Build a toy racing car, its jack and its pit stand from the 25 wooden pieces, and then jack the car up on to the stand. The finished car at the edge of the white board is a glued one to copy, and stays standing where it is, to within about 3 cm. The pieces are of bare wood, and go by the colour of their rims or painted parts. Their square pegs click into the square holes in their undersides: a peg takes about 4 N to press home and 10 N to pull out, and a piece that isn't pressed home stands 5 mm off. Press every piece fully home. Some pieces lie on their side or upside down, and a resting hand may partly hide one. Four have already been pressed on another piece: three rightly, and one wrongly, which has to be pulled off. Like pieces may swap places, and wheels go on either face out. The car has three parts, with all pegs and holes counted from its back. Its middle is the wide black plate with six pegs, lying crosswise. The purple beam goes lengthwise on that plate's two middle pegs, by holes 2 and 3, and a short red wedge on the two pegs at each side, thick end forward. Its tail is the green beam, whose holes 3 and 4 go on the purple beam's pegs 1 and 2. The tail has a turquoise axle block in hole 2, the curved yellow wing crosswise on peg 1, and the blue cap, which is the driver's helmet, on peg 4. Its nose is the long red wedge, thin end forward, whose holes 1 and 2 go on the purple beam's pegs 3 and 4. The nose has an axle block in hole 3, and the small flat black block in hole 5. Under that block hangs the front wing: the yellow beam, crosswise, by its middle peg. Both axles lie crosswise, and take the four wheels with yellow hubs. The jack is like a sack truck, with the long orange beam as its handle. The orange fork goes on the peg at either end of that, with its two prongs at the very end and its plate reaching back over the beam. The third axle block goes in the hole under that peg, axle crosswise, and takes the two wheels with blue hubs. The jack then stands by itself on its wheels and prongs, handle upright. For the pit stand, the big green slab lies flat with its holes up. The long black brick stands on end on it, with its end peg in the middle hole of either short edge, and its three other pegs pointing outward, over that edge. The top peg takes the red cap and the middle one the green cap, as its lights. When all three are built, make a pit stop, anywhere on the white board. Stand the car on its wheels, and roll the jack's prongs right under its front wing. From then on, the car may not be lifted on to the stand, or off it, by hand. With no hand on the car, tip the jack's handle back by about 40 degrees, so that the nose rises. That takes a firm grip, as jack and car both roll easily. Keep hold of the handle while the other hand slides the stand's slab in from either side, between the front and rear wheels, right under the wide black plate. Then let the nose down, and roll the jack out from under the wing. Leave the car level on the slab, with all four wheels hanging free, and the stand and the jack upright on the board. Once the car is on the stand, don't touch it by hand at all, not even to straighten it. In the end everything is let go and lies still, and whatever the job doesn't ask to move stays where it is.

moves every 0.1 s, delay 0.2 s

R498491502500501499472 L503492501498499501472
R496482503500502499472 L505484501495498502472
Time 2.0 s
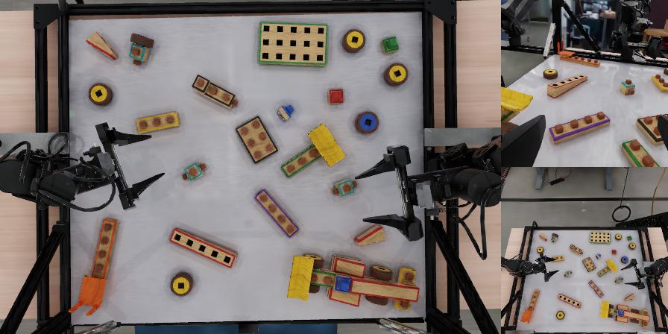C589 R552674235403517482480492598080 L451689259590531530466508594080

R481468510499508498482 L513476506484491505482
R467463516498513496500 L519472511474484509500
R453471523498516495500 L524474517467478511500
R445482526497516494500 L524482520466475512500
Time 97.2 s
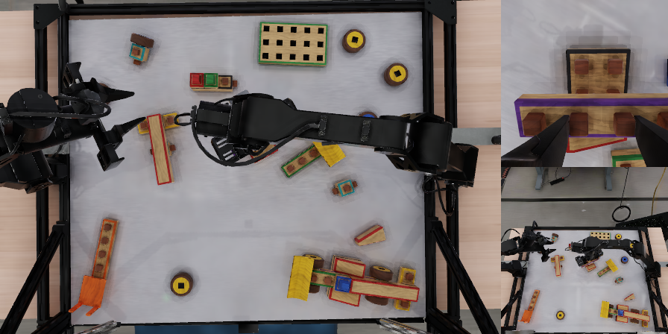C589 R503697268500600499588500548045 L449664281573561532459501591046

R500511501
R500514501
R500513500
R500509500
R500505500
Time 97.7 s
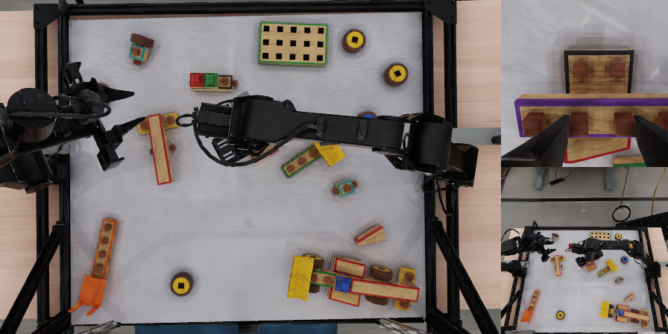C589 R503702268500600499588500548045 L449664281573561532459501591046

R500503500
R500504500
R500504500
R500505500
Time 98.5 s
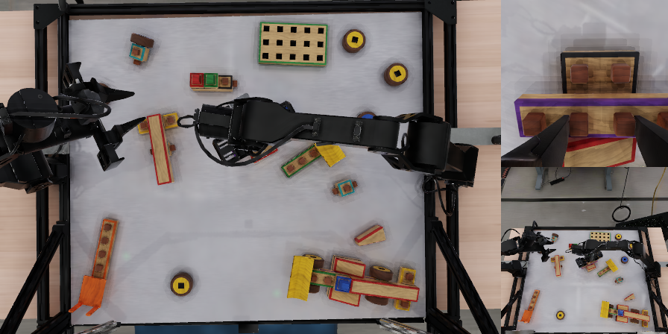C589 R503704268500600499588500548045 L449664281573561532459501591046

R501503500
R500506500
R501509500
R502511500
R502509500
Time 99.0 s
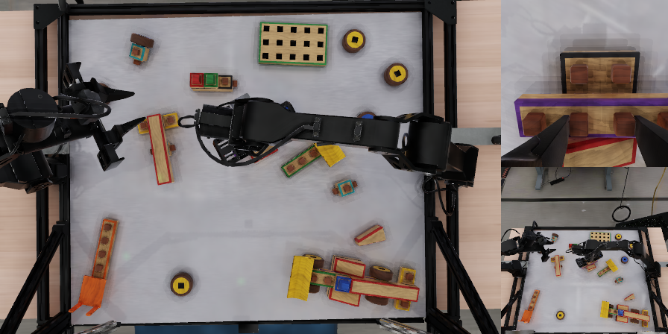C589 R503705268500600499588501548045 L449664281573561532459501591046

R501505500
R501501500
R500497500
R499498500
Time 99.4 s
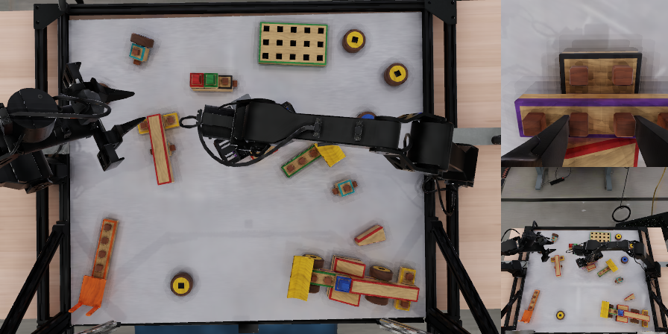C589 R503706268499600499588501548045 L449664281573561532459501591046

hold
hold
hold
hold
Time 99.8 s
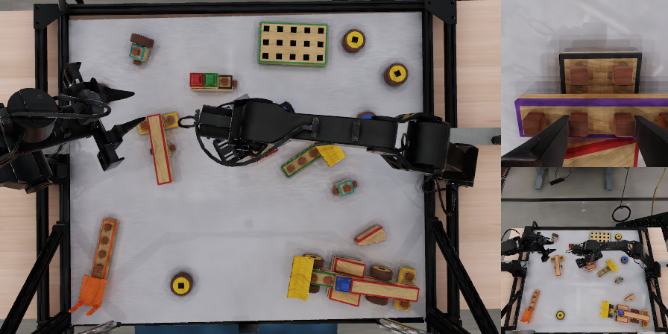C589 R503706268500600499588500548045 L449664281573561532459501591046

hold
R500489498500502500490
R499478496500505500490
R497475485499522500490
R495477474497537501490
R494485468497547501490
R494492467497549500490
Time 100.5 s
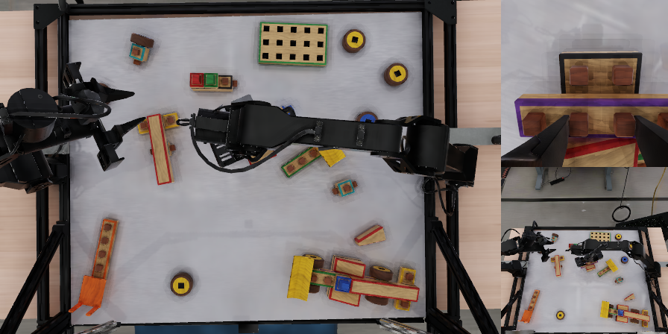C589 R502698263500600499598500522045 L449664281573561532459501591046

R494497467497549499490
R494499466497549500490
R493503466497549500490
R492506466497548500490
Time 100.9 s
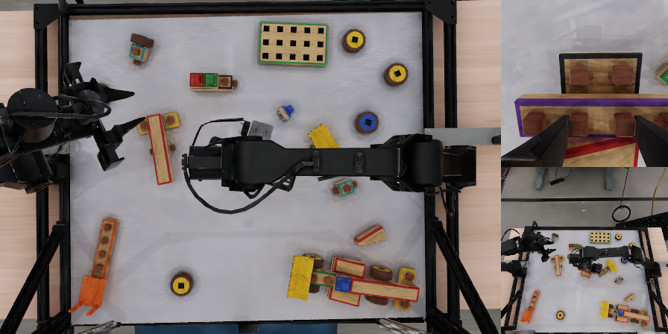C589 R500696250500600499590499456045 L449664281573561532459501591046

R487514473498538500490
R482520479498528500490
R488521489499514499490
R495517496500505500490
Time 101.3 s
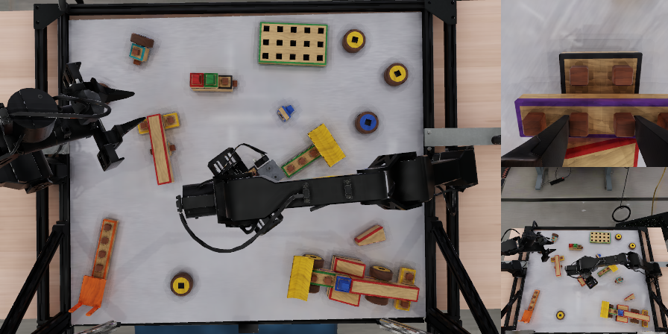C589 R495701239500600499554500416045 L449664281573561532459501591046

R499509500
R499503500
hold
hold
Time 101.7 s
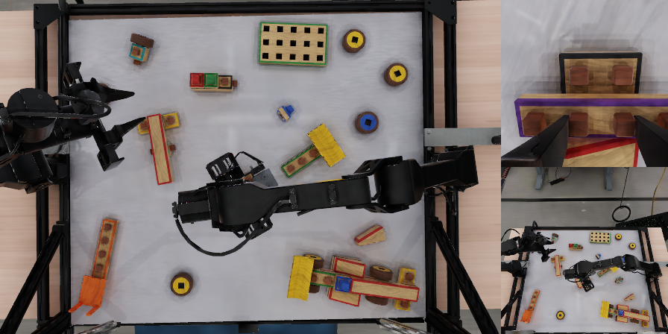C589 R494706238499600499550500414045 L449664281573561532459501591046

hold
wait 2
R500499500500500500515
R500499500500500500515
R504491500500500500533
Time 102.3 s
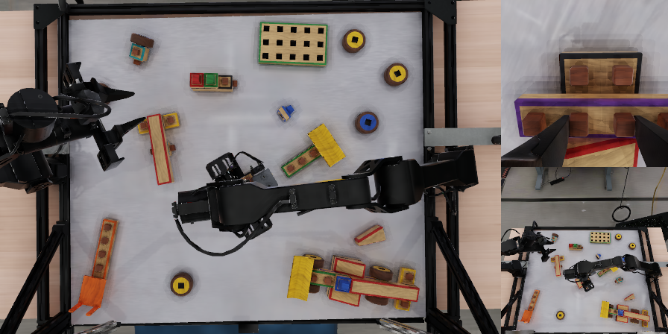C589 R494706238499600499550500414045 L449664281573561532459501591046

R509483501500500500522
R526477494497491499513
R541475488493482499500
R554480480490472500500
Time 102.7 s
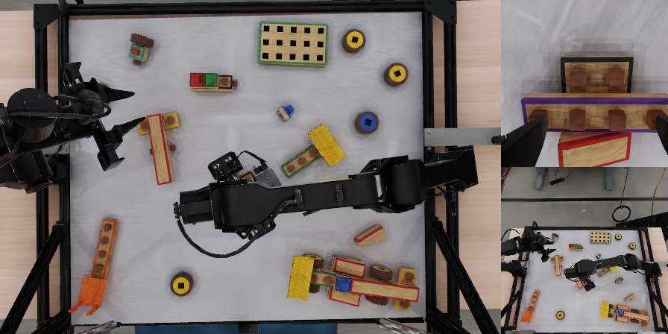C589 R499700239500600499552499415078 L449664281573561532459501591046

R560486475487466501500
R564493474486464503500
R564497476485464504500
R565503477486464506500
